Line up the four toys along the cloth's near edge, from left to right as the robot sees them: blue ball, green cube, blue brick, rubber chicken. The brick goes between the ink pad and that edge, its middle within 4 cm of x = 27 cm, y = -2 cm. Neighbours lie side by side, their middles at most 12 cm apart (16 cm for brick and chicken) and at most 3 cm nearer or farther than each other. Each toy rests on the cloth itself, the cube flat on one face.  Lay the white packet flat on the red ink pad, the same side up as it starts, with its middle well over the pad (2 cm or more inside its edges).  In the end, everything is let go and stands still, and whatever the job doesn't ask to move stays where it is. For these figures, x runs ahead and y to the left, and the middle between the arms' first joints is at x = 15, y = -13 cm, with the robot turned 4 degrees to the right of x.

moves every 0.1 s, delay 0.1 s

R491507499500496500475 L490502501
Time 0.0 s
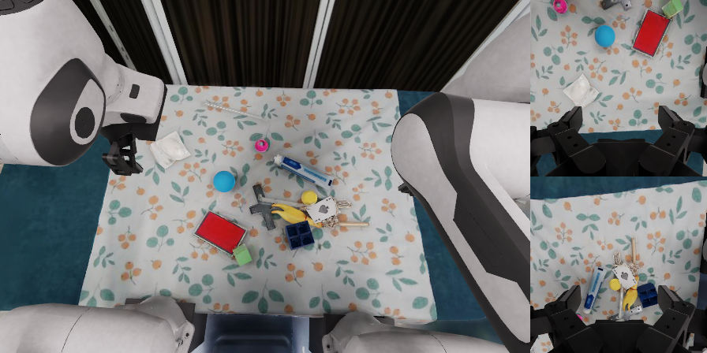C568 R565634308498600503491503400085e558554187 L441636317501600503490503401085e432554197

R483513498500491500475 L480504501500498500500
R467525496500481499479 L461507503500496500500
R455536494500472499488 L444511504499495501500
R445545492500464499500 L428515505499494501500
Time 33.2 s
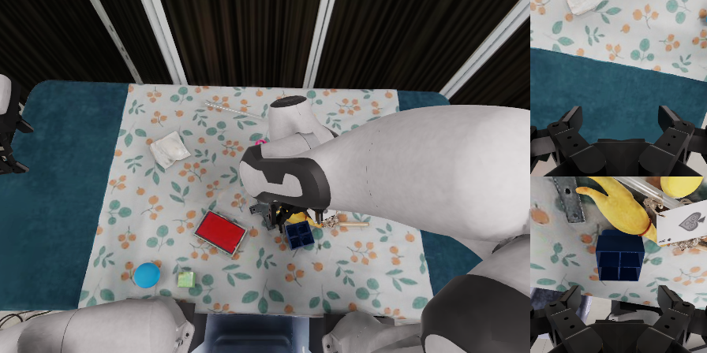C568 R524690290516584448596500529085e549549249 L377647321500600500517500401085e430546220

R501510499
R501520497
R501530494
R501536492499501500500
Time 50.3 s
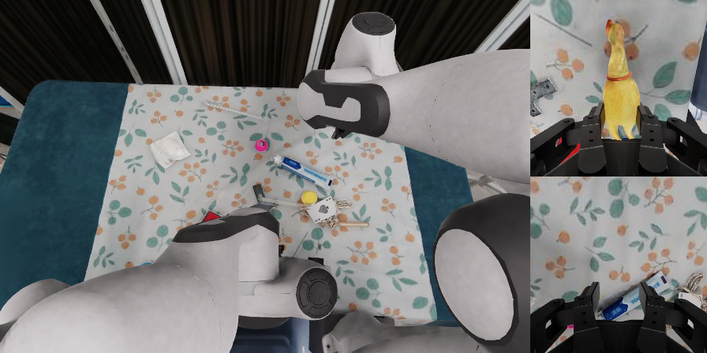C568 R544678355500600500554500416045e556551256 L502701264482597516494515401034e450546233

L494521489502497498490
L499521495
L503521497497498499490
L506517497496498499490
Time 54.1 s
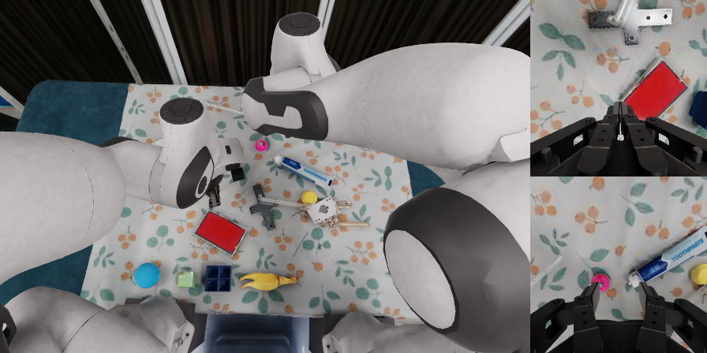C568 R510681357500600500556500417045e547556263 L467690312505599486528485405001e437546242

R426509513501503497500 L441502551484490488500
R425509513501503497500 L439502548484491488499
R425510514501503498500 L439504548485492488499
R424510514501503498500 L439506548485492489499
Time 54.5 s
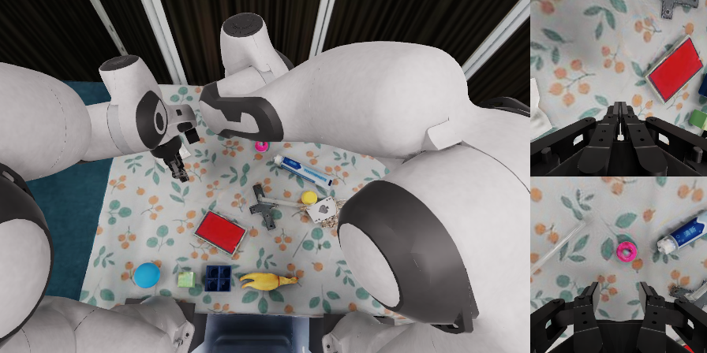C568 R488683359501600500556500417045e539562269 L445690324516594470538466414001e436549257

R424513515502503498500 L442512548486493490499
R424516515502503497500 L444518549487494490499
R426523515502503497500 L454524546490495491499
R427529515502503498500 L462529543492496491499
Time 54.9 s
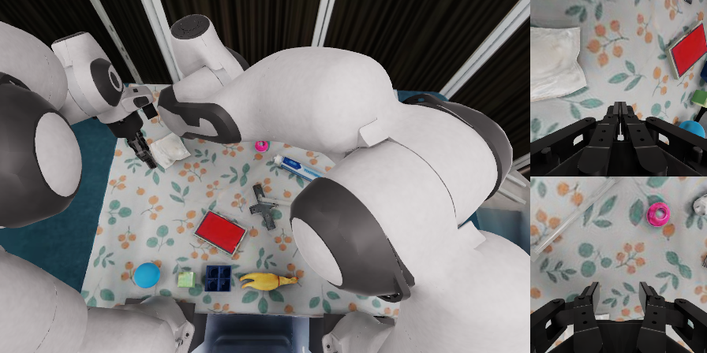C568 R466686360502600501556499417045e529570275 L423692334525587458544451425001e433556274

R437535515502503498500 L475529536495498492499
R446539515502503498500 L484526531497499493499
R460537514502503498500 L496516525500501494499
R469533514502503499500 L504506521502501494499
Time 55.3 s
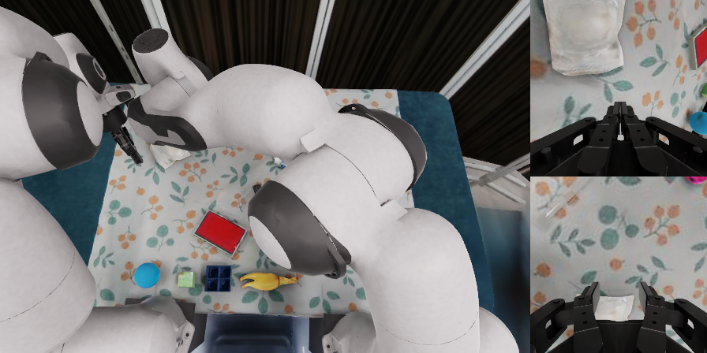C568 R448696362503600501556499417045e519583280 L411701340530582452546443432001e429567289

R481520512502503499500 L510498518503501494499
R488508510502503499500 L512493515504501494499
R493499508502503499500 L511492514504501494499
R495495506503503499500 L511493512504501494499
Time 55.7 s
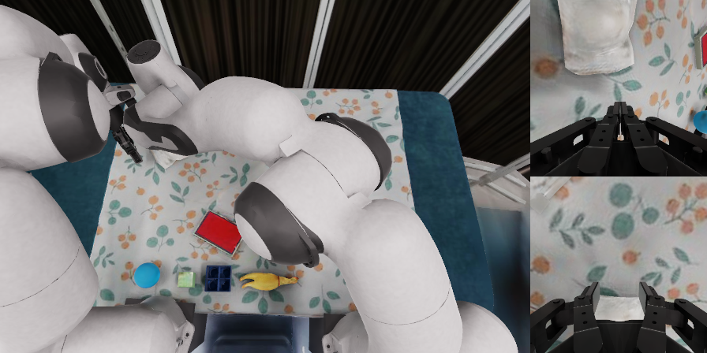C568 R443704364503600500556498417045e515592283 L410703342530582451546442432001e428571292

R496494504503502499500 L509495510504501495499
R497496503502502499500 L507497506503501497499
R498497501 L504498502
R499498501 L503499500
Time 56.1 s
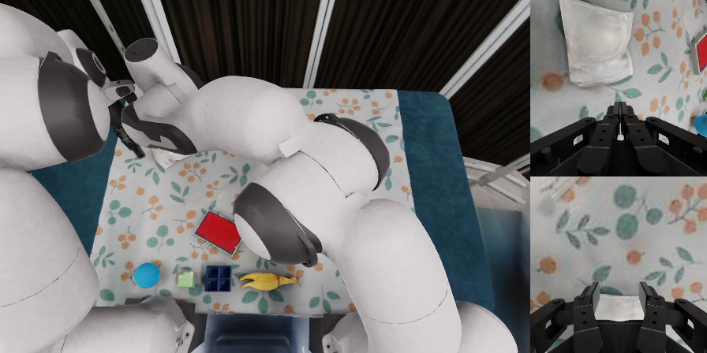C568 R442703365504600502555499416045e514592283 L412702345533582453543442430001e428571292

L502499499
hold
hold
hold
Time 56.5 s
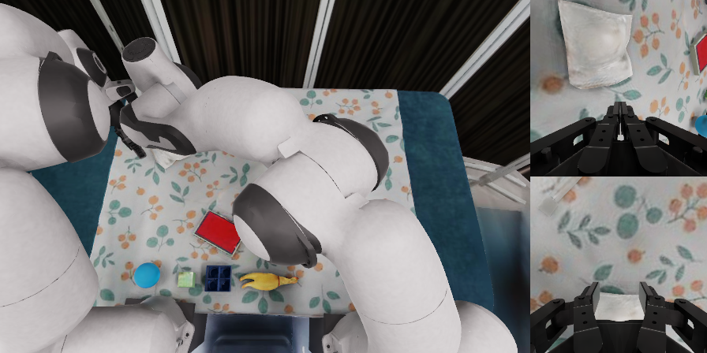C568 R442703365504600502554500416045e514593283 L413702345534582453542442430001e428571292

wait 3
R498505501 L502504502
R496510502500499500500 L504510505500499501499
R496515502 L504515505
R497518501 L502520504
R498517502 L500523504
R498515502 L498524503
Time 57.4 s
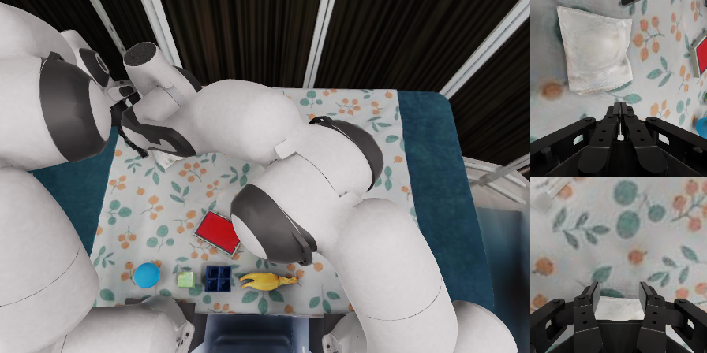C568 R442706365505600501554498416045e513595284 L414703346534582453542442430001e428571293

R497510503 L498521503
R497508504 L497519504
R496507504 L497517505
R496507504 L497517505
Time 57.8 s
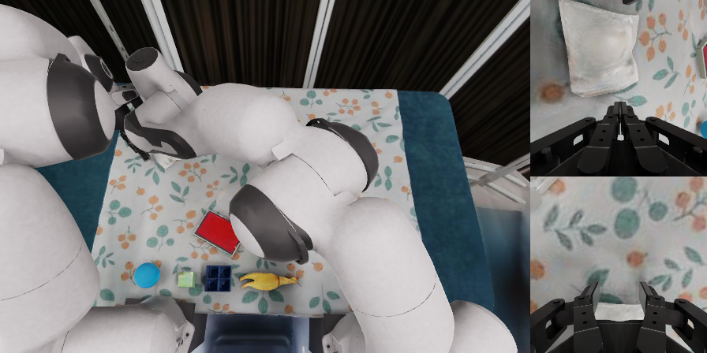C568 R442710364506600501554497416045e513597284 L415706345534582453542442430001e429573294

R496508504 L497517505
R496507504 L497516505
R496507504 L497515506
R496505504 L497514506
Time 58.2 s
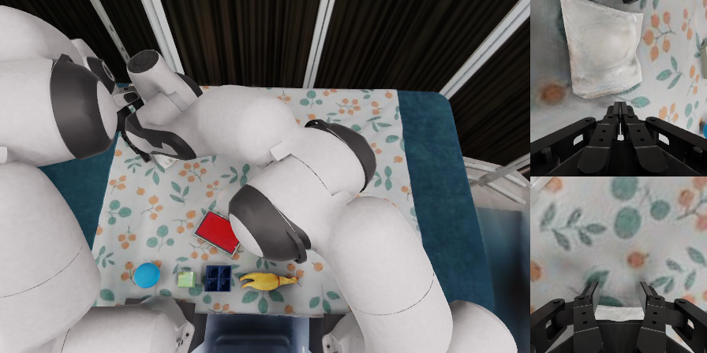C568 R442712364506600501554497416045e512598285 L415708345534582453543442430001e429574295

R496504504 L497513506
R496504504 L497512506
R496504504 L497511506
R496504504 L497510506
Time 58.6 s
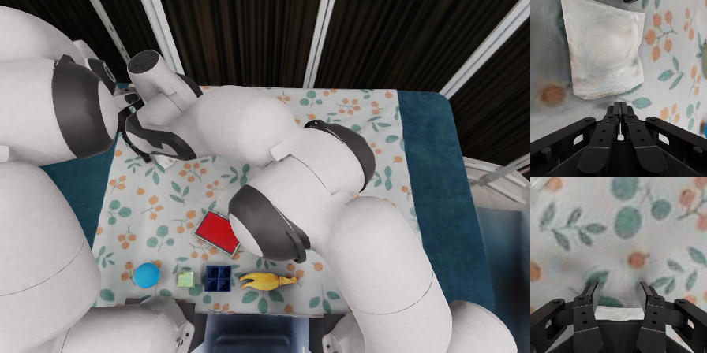C568 R442712364506600501554497416045e512599285 L415709345534582453543442430001e429574295

R496504504 L496510506
R497504503 L497509506
R498503502 L497507505
R499503501 L498504503
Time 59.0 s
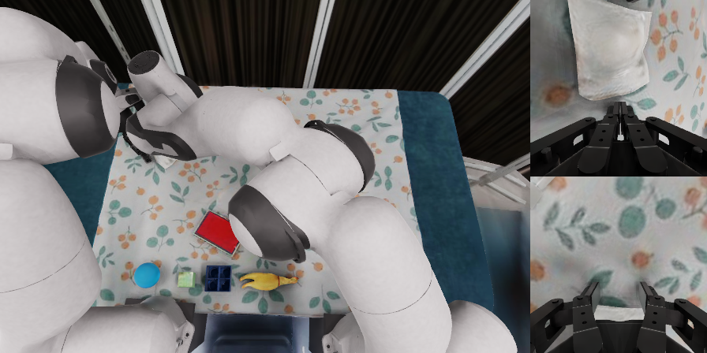C568 R441712365505600502554499416045e512599285 L414711346533582453543443430001e429575296

R499503500 L498504503
R500503500 L498504503
R500503500 L498504503
R500503500 L498504503
R500503500 L498504503
R500503500 L498504503
R500503500 L498504503
R500503500 L498504503
R500503500 L498504503
R500500500 L499502502
R500498500 L500500500
R500497500
R500497500
R500497499
R501497499
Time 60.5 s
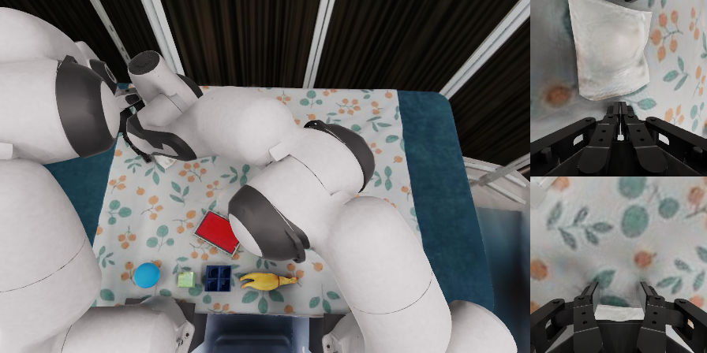C568 R441712366504600503554500416045e512599285 L414711346533582453543443430001e428575296

R501497498
R501497499
R501497498
R501497498
R501497498
R501497498
R501497498
R501497498
R501497498
R501497499
R502497499
R502497499
R502498499
R503499499
R503500499
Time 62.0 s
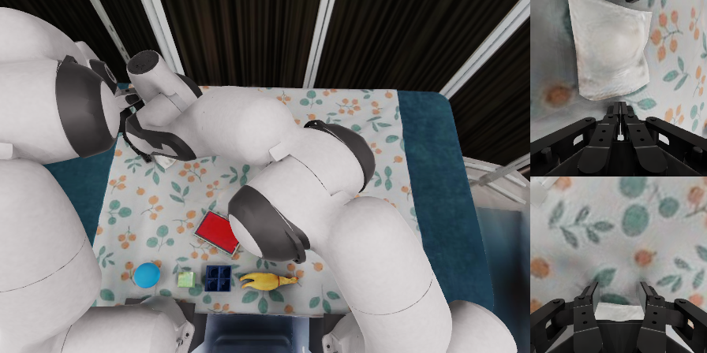C568 R440711366504600503555500416045e512599285 L414711346533582453543443430001e428575296

R502500499
hold
hold
hold
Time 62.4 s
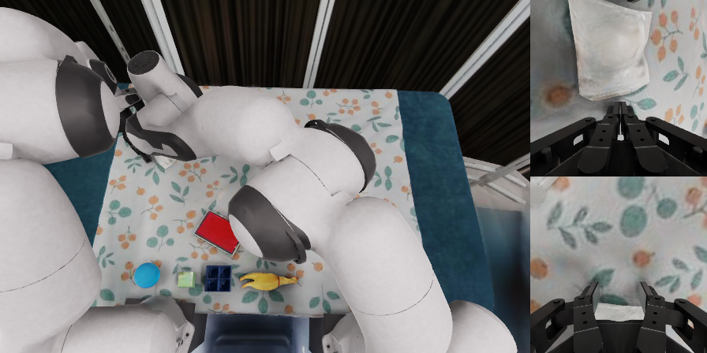C568 R441711365504600503555500416045e512598284 L414711346533582453543443430001e428575296

hold
R501499500
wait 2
R500499499
R499500498
R497500497
R496500496
R494500495
R492501493
R490501492
R489501491
R488500491 L501500501
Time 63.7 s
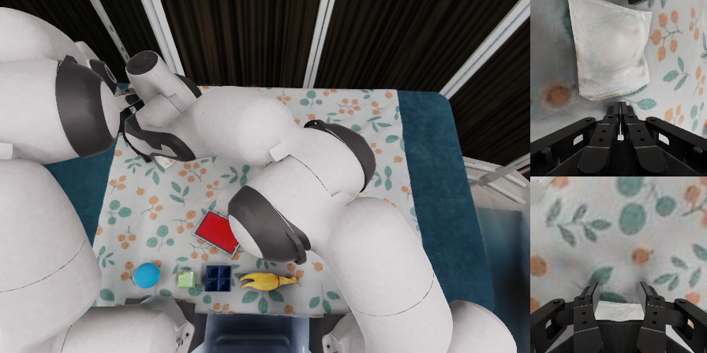C568 R440711364504600502555500417045e512598284 L414711346533582453543443430001e428575296

R488500491 L502500502
R490500492 L503500502
R491500493 L504500502
R491500494 L505500503
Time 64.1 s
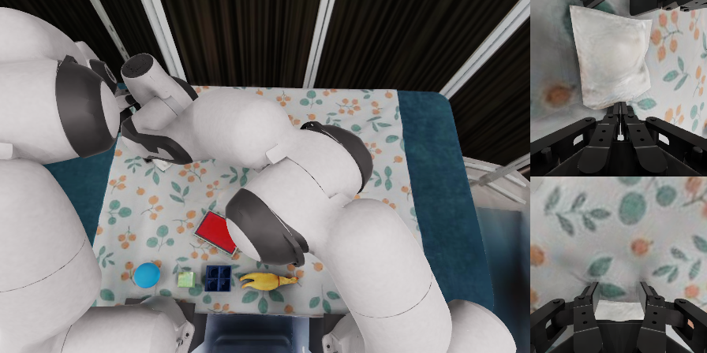C568 R438711363504600502556499417045e511598284 L414711346533582453543443430001e428575296

R492500495 L505500503
R493500495 L505500503
R493500495 L505500503
R493500495 L505500503
R493500495 L505500503
R493500495 L505500503
R493500496 L505500503
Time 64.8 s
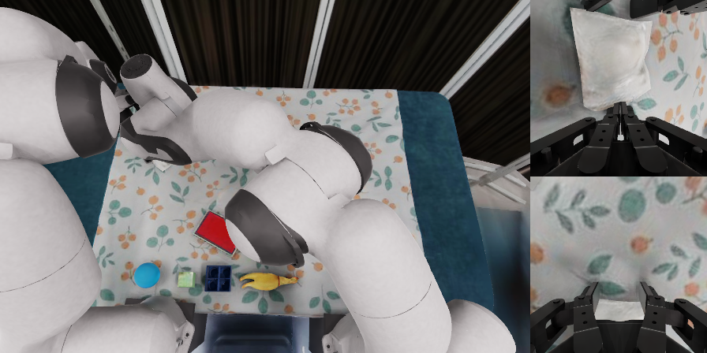C568 R438711362504600502556499417045e511598283 L414711346533582453543443430001e428575296

R493500496 L505500503
R494500497 L505500503
R494500497 L505500503
R494500497 L505500503
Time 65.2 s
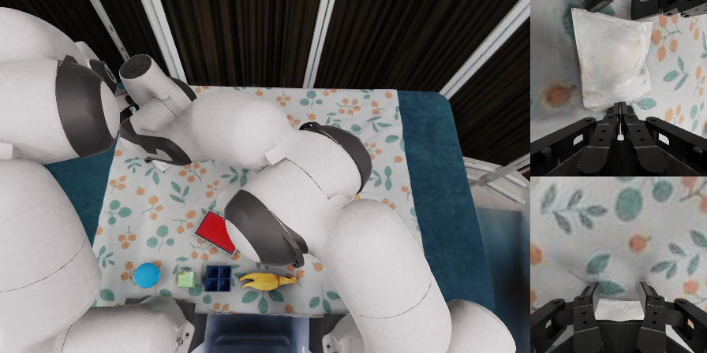C568 R438711362505600502554499416045e511598283 L414711346533582453543443430001e428575296

R494500497 L505500503
R494500497 L505500503
R494500498 L505500503
R494500498 L505500503
R494500498 L505500503
R494500498 L505500503
R494499498 L505499503
R494498498 L505498503
R494497498 L505496503
R494496498 L505495503
R494493498 L505492503
R494491498 L505489503
R494488498 L505484503
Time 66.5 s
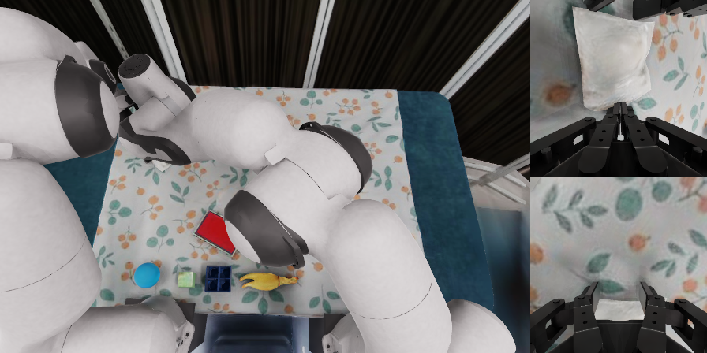C568 R438710362505600502554499416045e511597283 L414711346534582453543443431001e428575296

R496486498 L507480503
R497484498 L507475504
R498484498 L508471503
R498484497 L508468502
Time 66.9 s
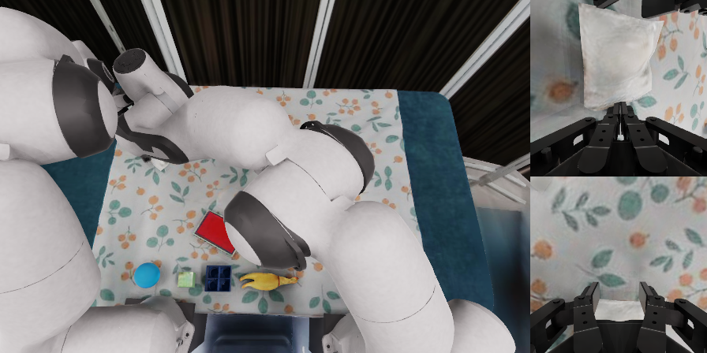C568 R437706362505600503554500416045e511596282 L413709346533582454543443430001e428575296

R499485496 L509466500
R499491496 L509470499
R499496495 L509475498
R499501494 L509480497
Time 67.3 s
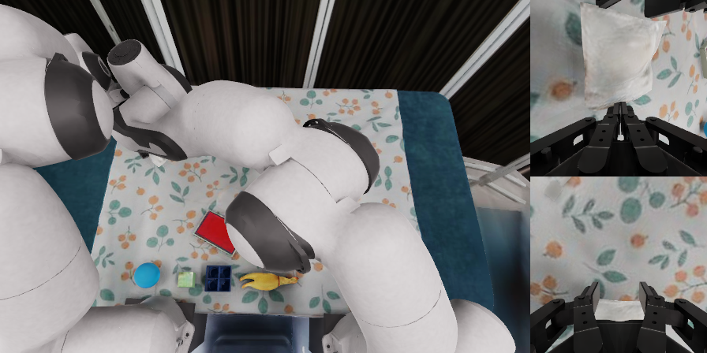C568 R436701363505600504554500416045e512593281 L413705347533583455543444429001e428573294

R499504494 L509483497
R499505494 L509485497
R498505495 L509488498
R498505495 L508492499
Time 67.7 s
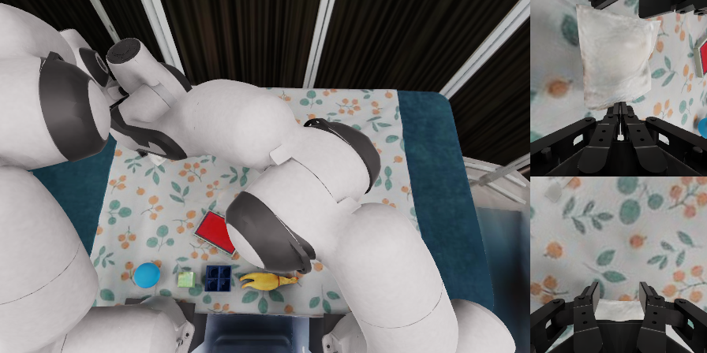C568 R437700363505600503554500416045e512593281 L413702347533582454543443430001e428571293

R498505495 L508494499
R497505495 L508495499
R497505495 L508495499
R497504495 L508495500
R497504495 L508495500
R497504495 L508495500
R497504495 L508495500
R497504495 L508495500
R497504495 L508495500
R497504495 L508495500
R497504495 L508495500
R500503490 L512494495
R504501486 L515492491
R509499478 L521490484
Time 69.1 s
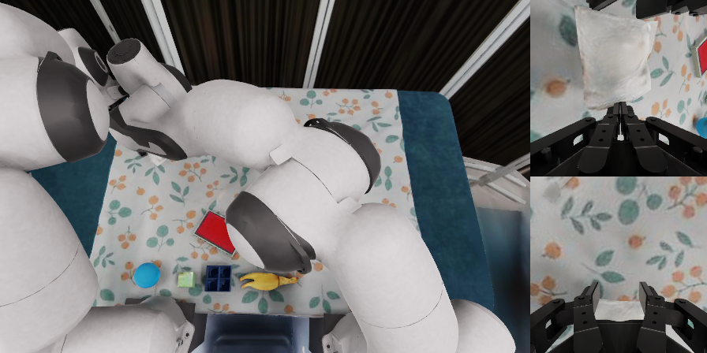C568 R437700362506600503554499416045e512592281 L414702346533582454543443430001e428570292

R513497473500501501500 L525489479500500500499
R517496467499502504500 L528489475500502500499
R520495463498504507500 L531489473501503501499
R522495460497505509500 L533491471502505501499
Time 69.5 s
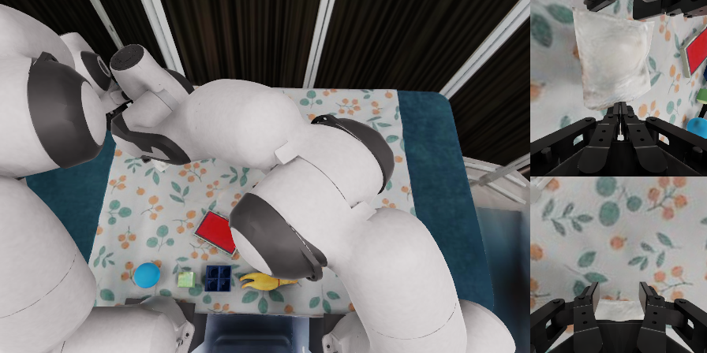C568 R442700356507600502553498415045e514586279 L418700340534581452541441431001e429567289

R524495457496506511500 L534492469502506501499
R524495455496508512500 L534494467502507501499
R524494453496509513500 L534495466502507501499
R524494452496509513500 L534496465502508501499
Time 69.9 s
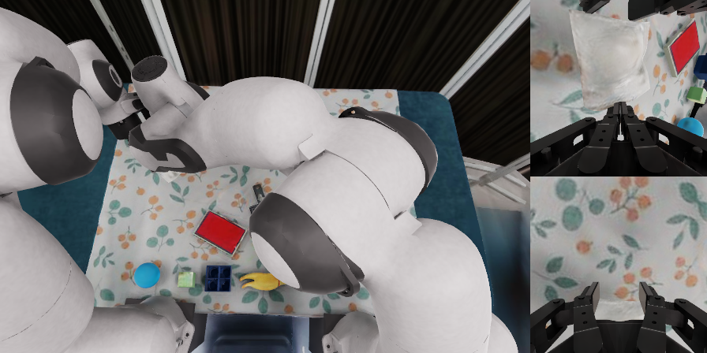C568 R450699346502600498549497413045e521576275 L425698332531581449537441428001e432562283

R525494452496510513500 L534497465502508501499
R516494464498507511500 L527498475502506501499
R516493465500507509500 L527498475503506501499
R516493464501507507500 L527499474503507501499
